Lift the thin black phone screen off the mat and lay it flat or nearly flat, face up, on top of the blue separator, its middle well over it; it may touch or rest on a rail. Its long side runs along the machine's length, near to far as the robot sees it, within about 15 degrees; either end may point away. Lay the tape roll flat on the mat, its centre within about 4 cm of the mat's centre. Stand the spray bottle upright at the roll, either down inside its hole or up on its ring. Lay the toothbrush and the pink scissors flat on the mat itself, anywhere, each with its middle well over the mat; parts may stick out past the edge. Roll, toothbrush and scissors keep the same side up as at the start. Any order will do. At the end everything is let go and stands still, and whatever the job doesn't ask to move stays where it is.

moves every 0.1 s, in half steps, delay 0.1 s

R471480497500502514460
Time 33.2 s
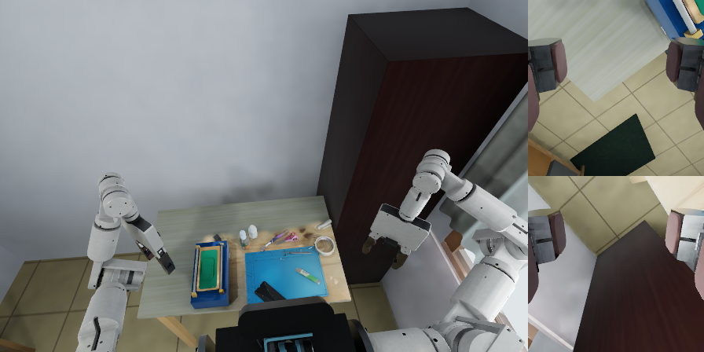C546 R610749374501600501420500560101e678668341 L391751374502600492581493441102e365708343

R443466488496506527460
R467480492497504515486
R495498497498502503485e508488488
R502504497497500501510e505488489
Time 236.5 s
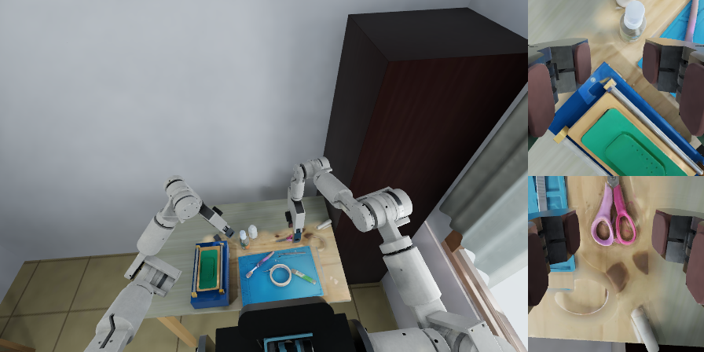C546 R532797431501600500490500599076e572661364 L452759414520596521573500432058e391713351

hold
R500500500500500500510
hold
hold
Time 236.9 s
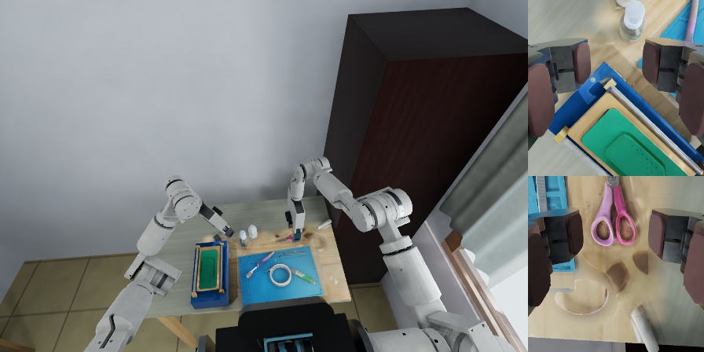C546 R532797431501600500490500599073e572661364 L452759414520596521573500432058e391713351

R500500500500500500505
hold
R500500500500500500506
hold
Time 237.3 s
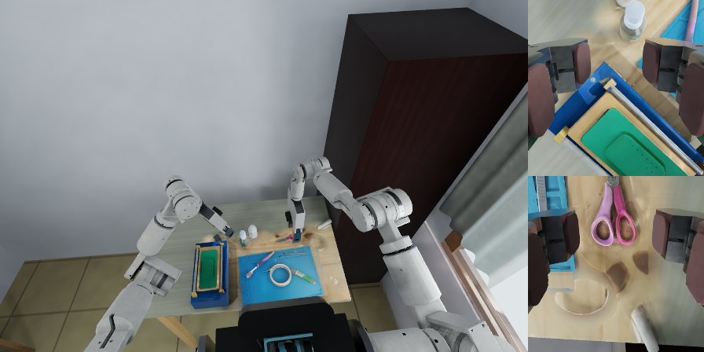C546 R532797431501600500490500599074e572661364 L452759414520596521573500432057e391713351

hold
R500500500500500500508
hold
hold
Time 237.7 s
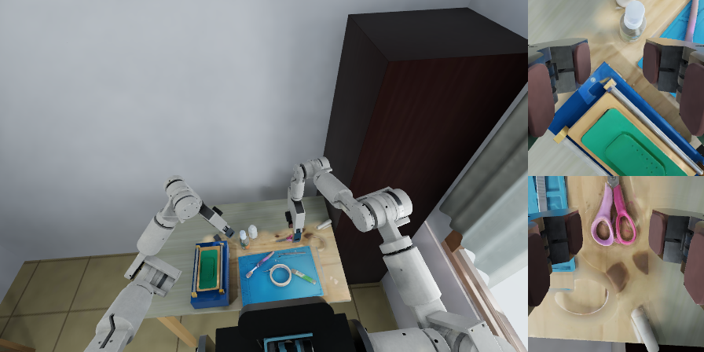C546 R532797431501600500490500599071e572661364 L452759414520596521573500432058e391713351

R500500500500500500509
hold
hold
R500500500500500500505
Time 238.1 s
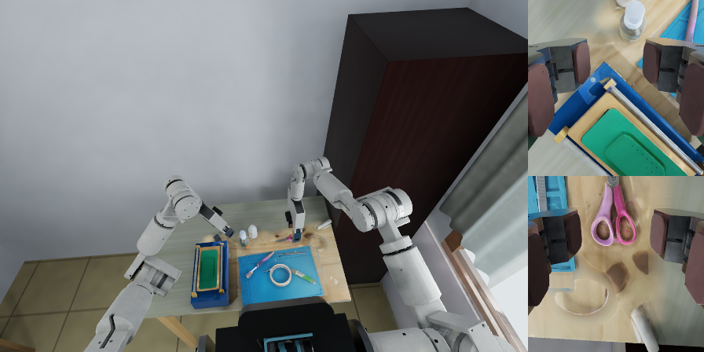C546 R532797431501600500490500599076e572661364 L452759414520596521573500432058e391713351

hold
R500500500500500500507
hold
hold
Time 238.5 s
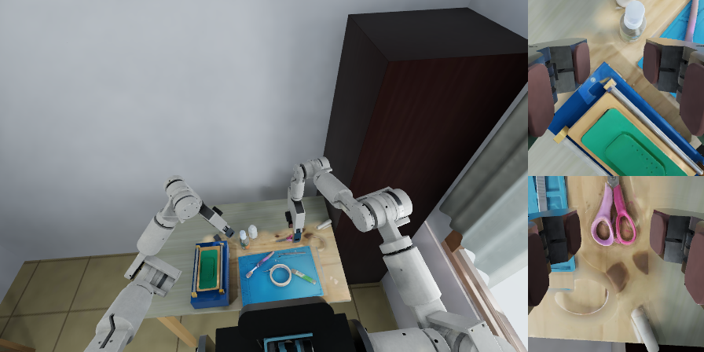C546 R532797431501600500490500599072e572661364 L452759414520596521573500432060e391713351

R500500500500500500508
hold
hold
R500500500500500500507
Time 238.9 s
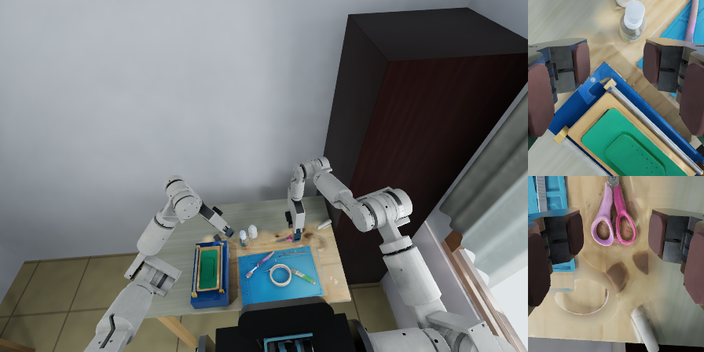C546 R532797431501600500490500599077e572661364 L452759414520596521573500432059e391713351

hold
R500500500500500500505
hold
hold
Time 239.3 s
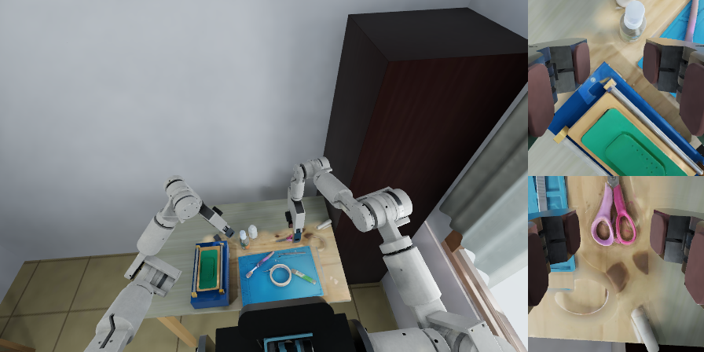C546 R532797431501600500490500599073e572661364 L452759414520596521573500432060e391713351

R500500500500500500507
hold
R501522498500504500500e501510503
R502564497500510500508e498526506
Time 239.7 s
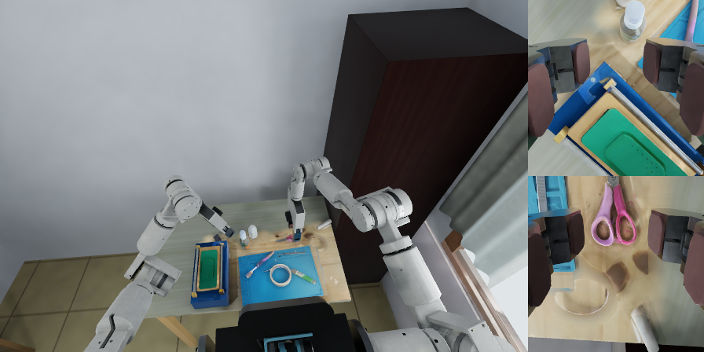C546 R532797431500600501490499600073e572662364 L452759414520596521573500432060e391713351

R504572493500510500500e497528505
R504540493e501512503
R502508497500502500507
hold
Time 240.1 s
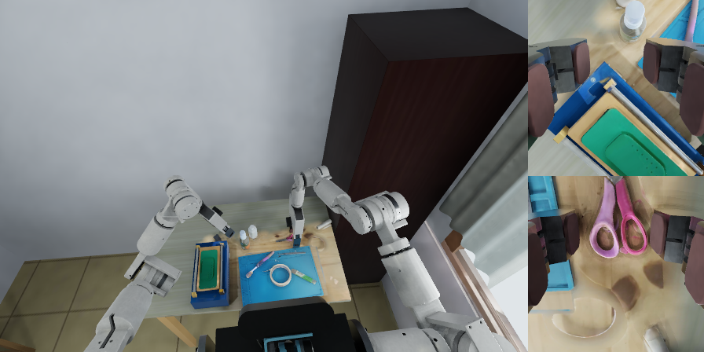C546 R533808430500600500496500600074e572666365 L452759414520596521573500432060e391713351

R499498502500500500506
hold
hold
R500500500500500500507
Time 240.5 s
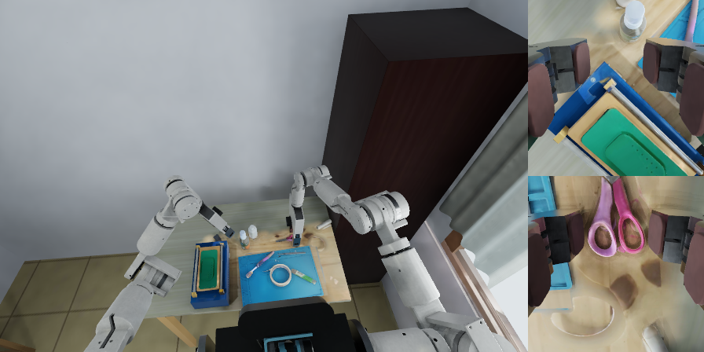C546 R533807430500600500496500600074e572666365 L452759414520596521573500432060e391713351

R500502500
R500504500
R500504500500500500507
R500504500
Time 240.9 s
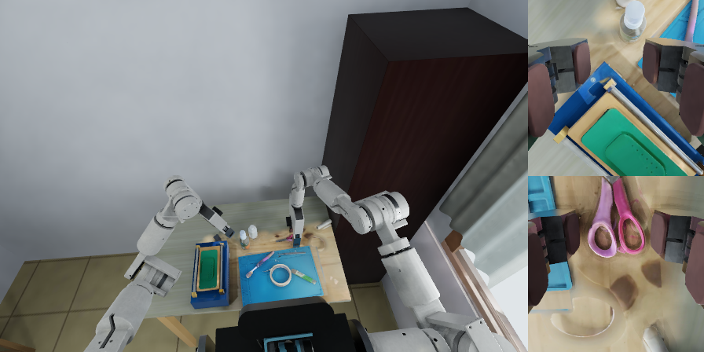C546 R533808430500600500496500600073e572666365 L452759414520596521573500432060e391713351

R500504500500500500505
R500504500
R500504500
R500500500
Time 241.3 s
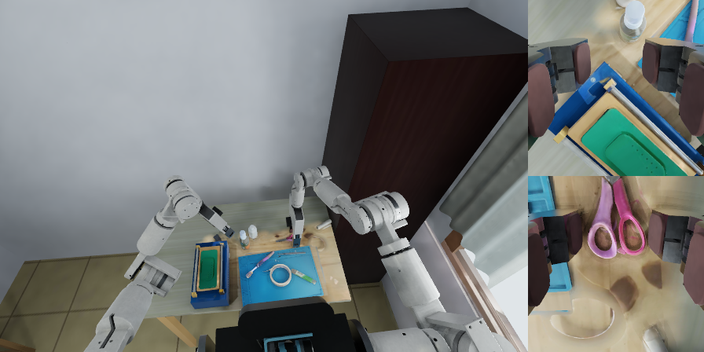C546 R533808431500600501496499600075e572667365 L452759414520596521573500432060e391713351

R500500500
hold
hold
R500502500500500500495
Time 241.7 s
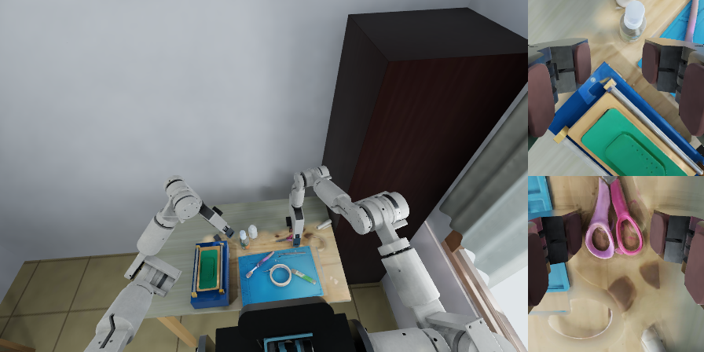C546 R533808431500600501496499600073e572667365 L452759414520596521573500432059e391713351

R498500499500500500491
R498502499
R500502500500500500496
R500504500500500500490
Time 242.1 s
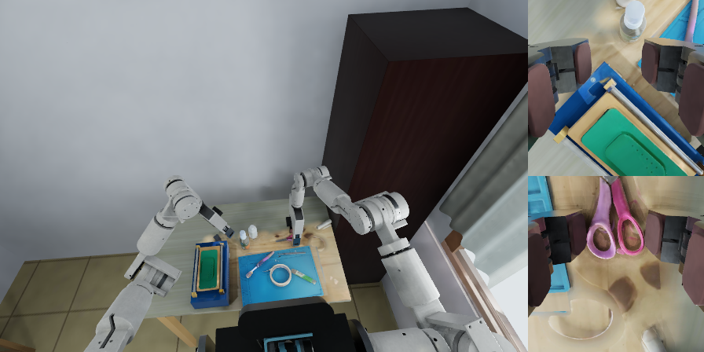C546 R533808431500600501496499600063e572667365 L452759414520596521573500432059e391713351

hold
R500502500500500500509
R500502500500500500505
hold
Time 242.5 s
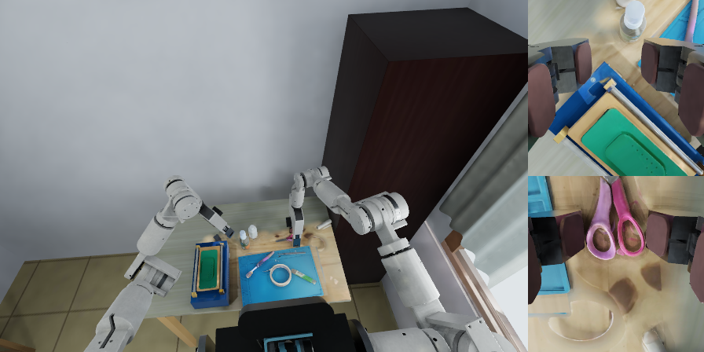C546 R532809431500600501496499600053e572667365 L452759414520596521573500432059e391713351

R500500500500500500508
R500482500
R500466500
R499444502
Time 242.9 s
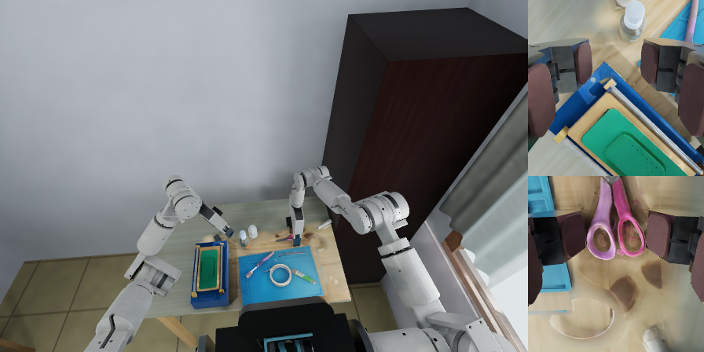C546 R533807431500600501496499600053e572666365 L452759414520596521573500432058e391713351

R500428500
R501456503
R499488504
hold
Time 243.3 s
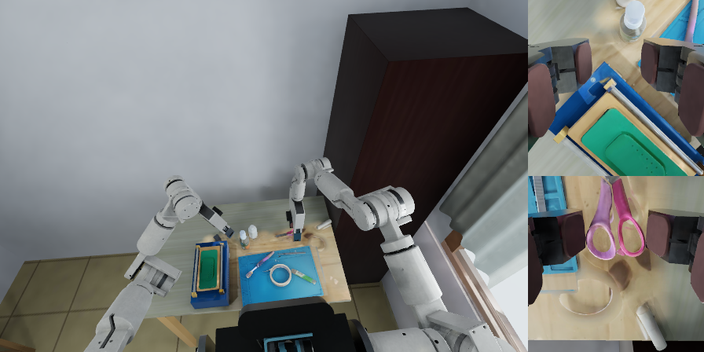C546 R533797431500600501496499600053e572659364 L452759414520596521573500432059e391713351

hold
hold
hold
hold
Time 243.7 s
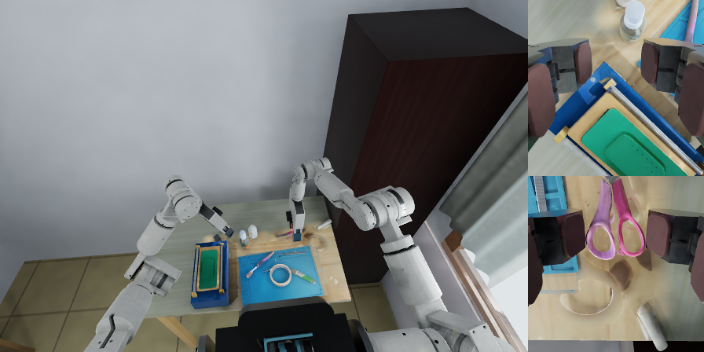C546 R533797431500600501496499600053e572659364 L452759414520596521573500432058e391713351

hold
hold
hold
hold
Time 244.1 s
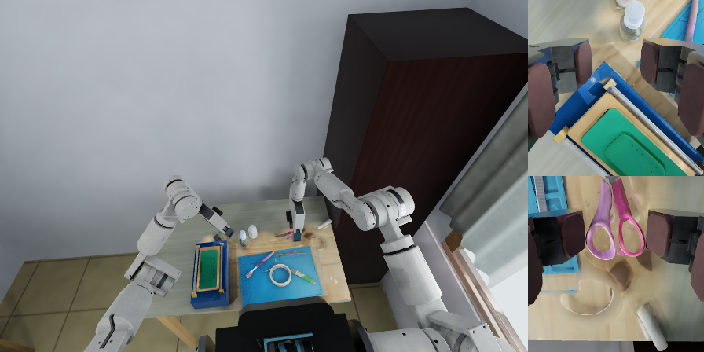C546 R533797431500600501496499600053e572659364 L452759414520596521573500432058e391713351

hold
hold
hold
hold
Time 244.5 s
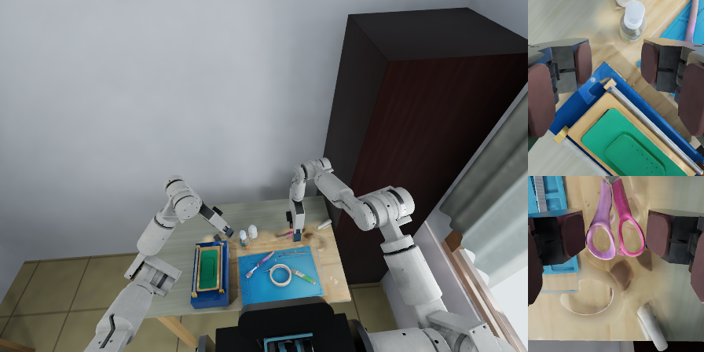C546 R533797431500600501496499600053e572659364 L452759414520596521573500432058e391713351

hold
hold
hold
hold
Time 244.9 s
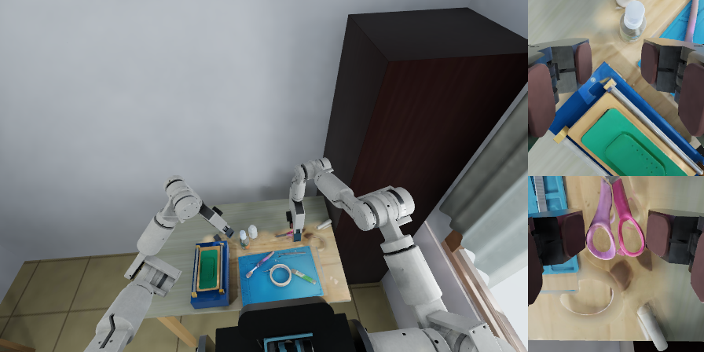C546 R533797431500600501496499600053e572659364 L452759414520596521573500432057e391713351

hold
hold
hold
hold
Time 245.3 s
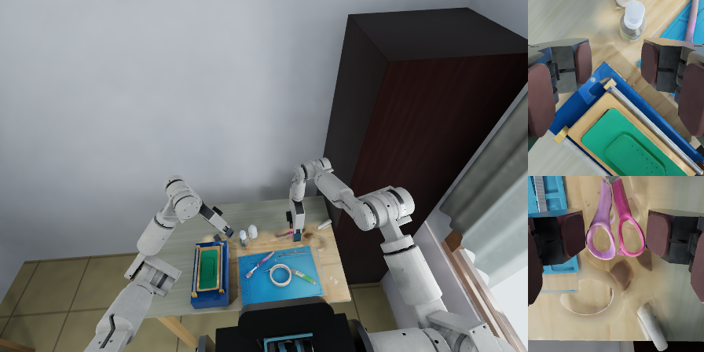C546 R533797431500600501496499600053e572659364 L452759414520596521573500432057e391713351

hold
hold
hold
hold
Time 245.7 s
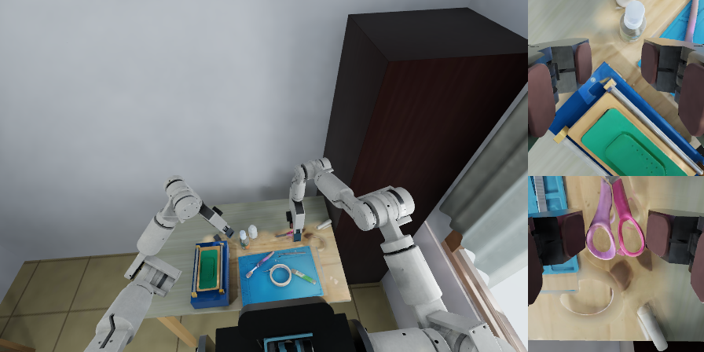C546 R533797431500600501496499600053e572659364 L452759414520596521573500432057e391713351

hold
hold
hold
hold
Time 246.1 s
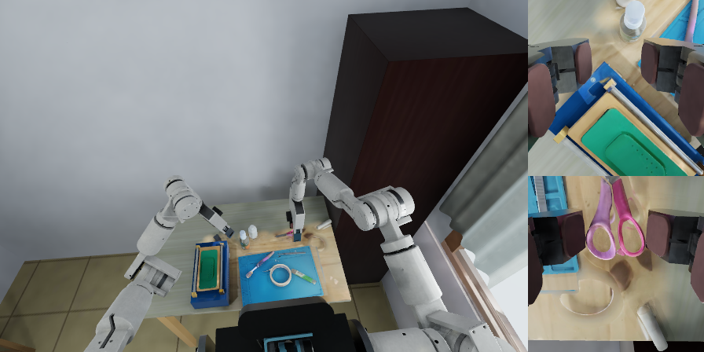C546 R533797431500600501496499600053e572659364 L452759414520596521573500432057e391713351

hold
hold
hold
hold
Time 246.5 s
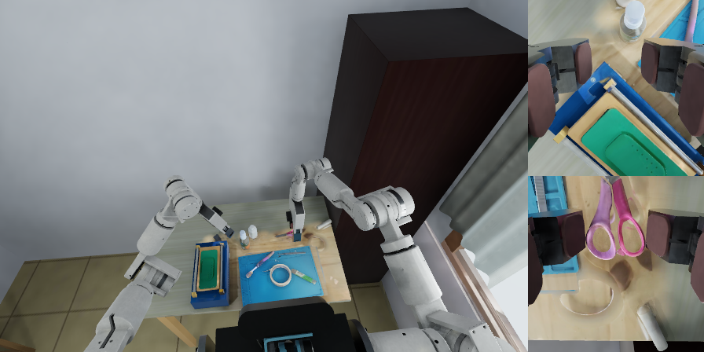C546 R533797431500600501496499600053e572659364 L452759414520596521573500432057e391713351

hold
hold
hold
hold
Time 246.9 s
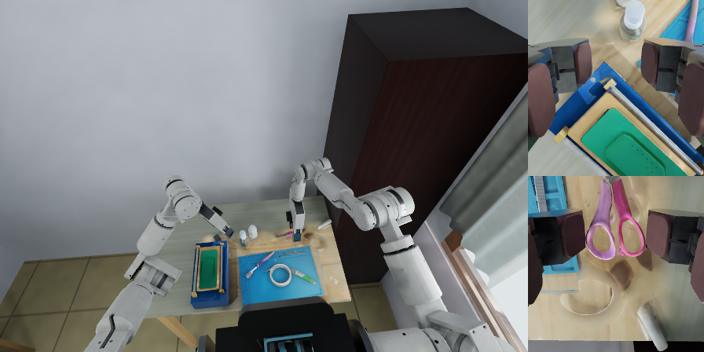C546 R533797431500600501496499600053e572659364 L452759414520596521573500432057e391713351

hold
hold
hold
hold
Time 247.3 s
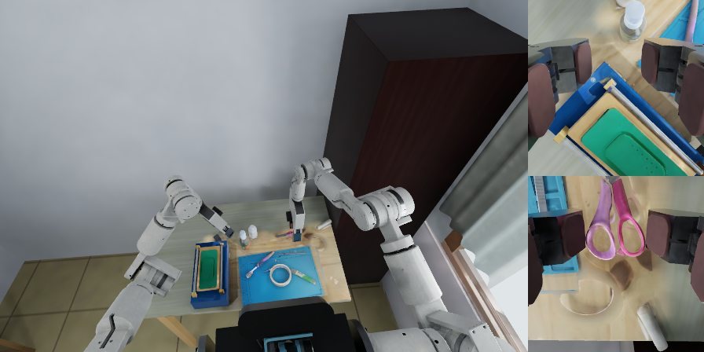C546 R533797431500600501496499600053e572659364 L452759414520596521573500432057e391713351

hold
hold
hold
hold
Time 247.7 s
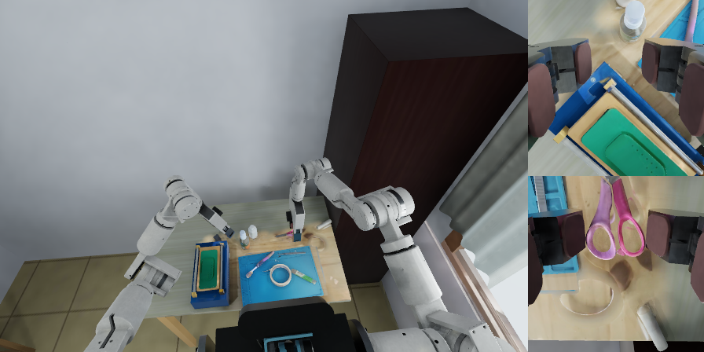C546 R533797431500600501496499600053e572659364 L452759414520596521573500432057e391713351

hold
hold
hold
hold
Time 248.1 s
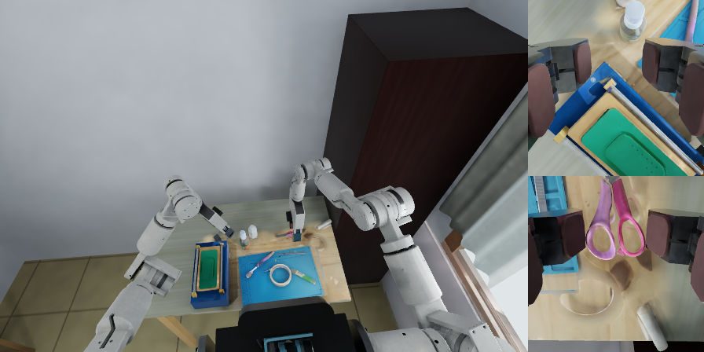C546 R533797431500600501496499600053e572659364 L452759414520596521573500432058e391713351

hold
hold
hold
hold
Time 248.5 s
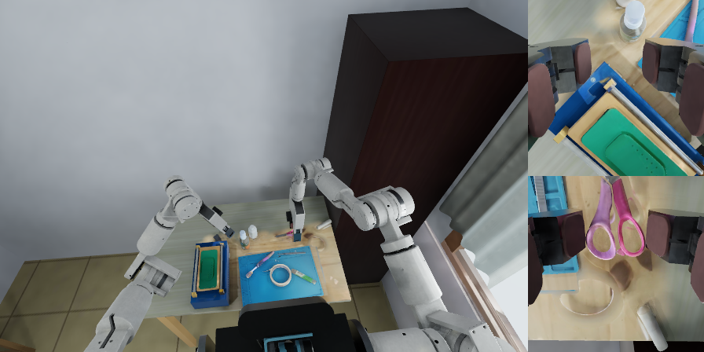C546 R533797431500600501496499600053e572659364 L452759414520596521573500432057e391713351

hold
hold
hold
hold
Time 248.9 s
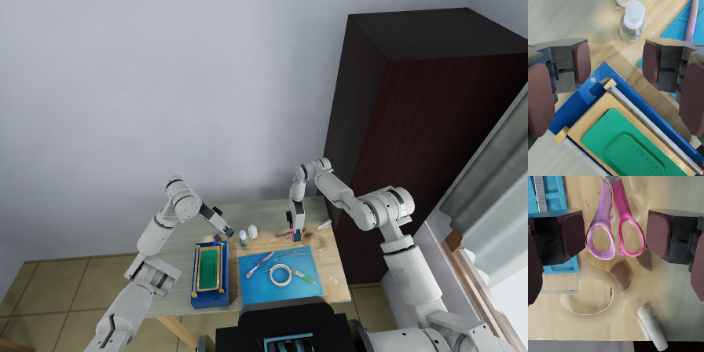C546 R533797431500600501496499600053e572659364 L452759414520596521573500432058e391713351

hold
hold
hold
hold
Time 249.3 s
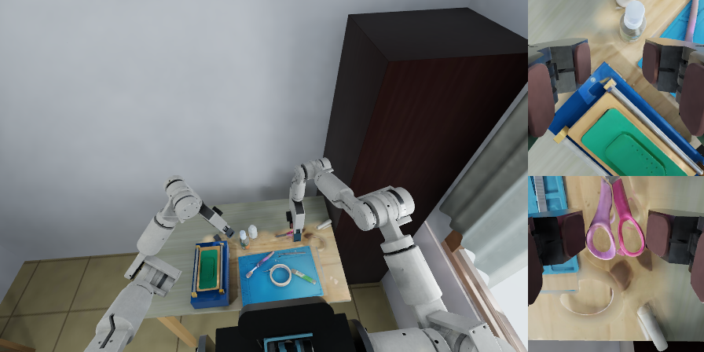C546 R533797431500600501496499600053e572659364 L452759414520596521573500432058e391713351

hold
hold
hold
hold
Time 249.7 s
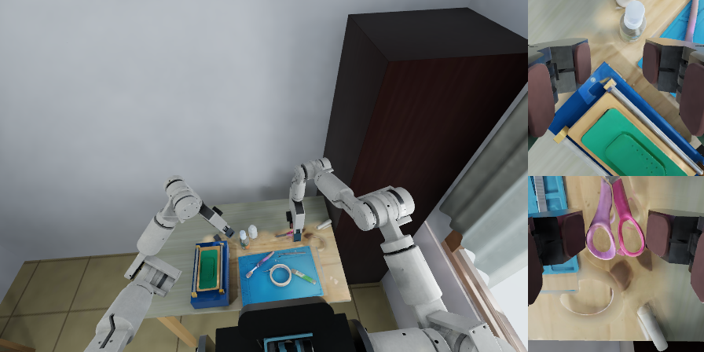C546 R533797431500600501496499600053e572659364 L452759414520596521573500432058e391713351

hold
hold
hold
hold
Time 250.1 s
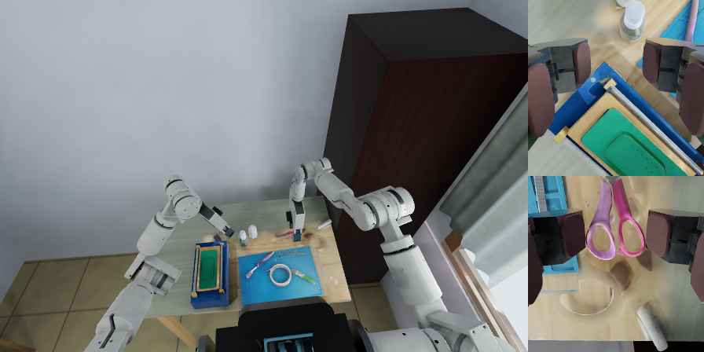C546 R533797431500600501496499600053e572659364 L452759414520596521573500432058e391713351

hold
hold
hold
hold
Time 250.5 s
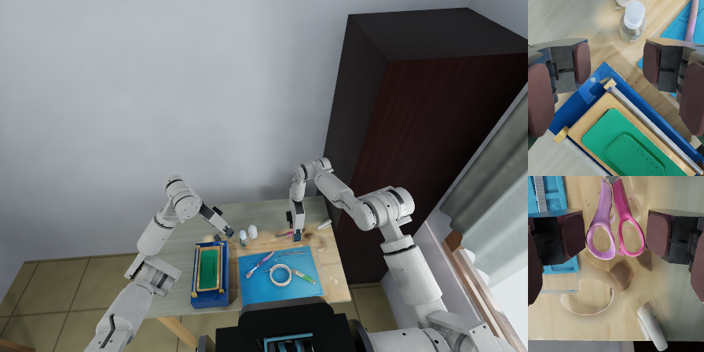C546 R533797431500600501496499600053e572659364 L452759414520596521573500432058e391713351

hold
hold
hold
hold
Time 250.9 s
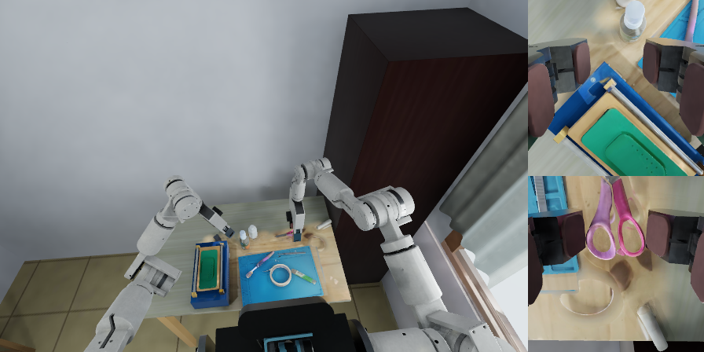C546 R533797431500600501496499600053e572659364 L452759414520596521573500432059e391713351

hold
hold
hold
hold
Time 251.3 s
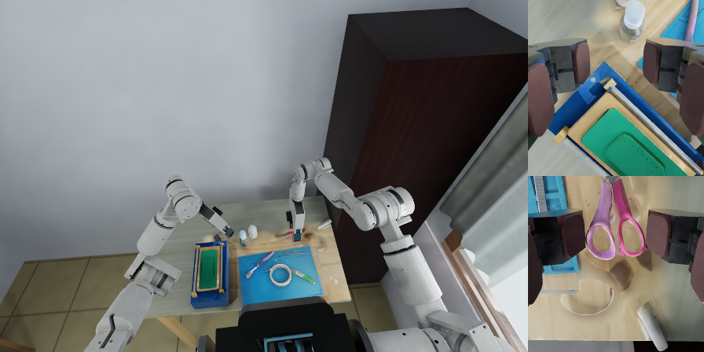C546 R533797431500600501496499600053e572659364 L452759414520596521573500432059e391713351

hold
hold
hold
hold
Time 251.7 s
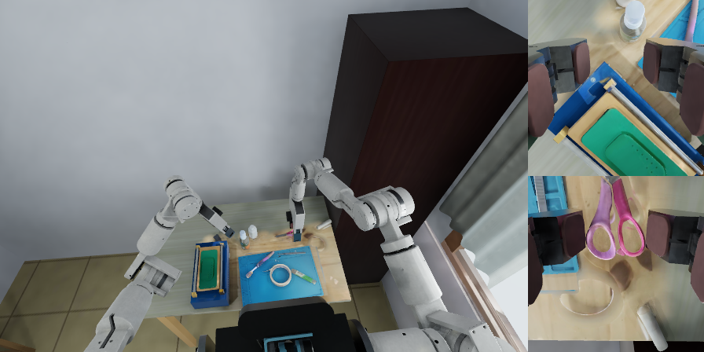C546 R533797431500600501496499600053e572659364 L452759414520596521573500432060e391713351

hold
hold
R501500498e501496498
R508502491500506500500e504484498
